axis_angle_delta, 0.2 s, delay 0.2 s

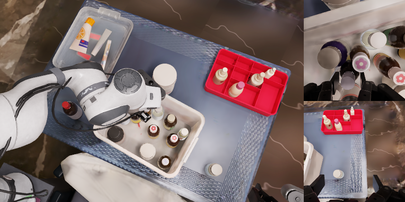R 351 -409 395, 48 1 -88, -2 -100 -2, 88. L 455 37 134, 1 0 -100, -37 -93 0, 42. Camera 276 -107 1113, 24 10 -97, 40 -92 0

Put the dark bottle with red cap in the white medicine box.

left position: 0.0 0.1 1.6; gripper: 4.9
